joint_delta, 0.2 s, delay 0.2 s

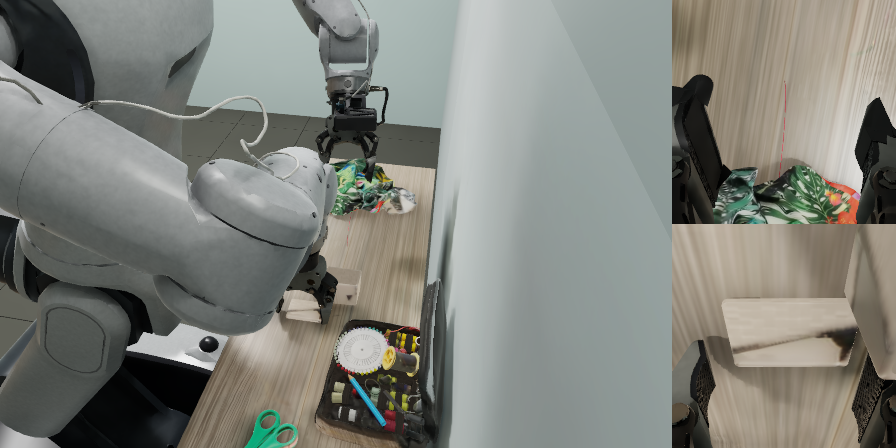R joints -14 -86 -27 -92 -23 9 67, 226 41 9, 0 0 -100, 100 3 0, 77. L joints 137 3 -106 -121 48 -33 -11, 256 247 142, 11 -56 -82, -98 -18 0, 71. Camera 399 -528 646, -16 78 -61, 98 20 0

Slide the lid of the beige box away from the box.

R500500500500501500500478 L500500500500500500500499
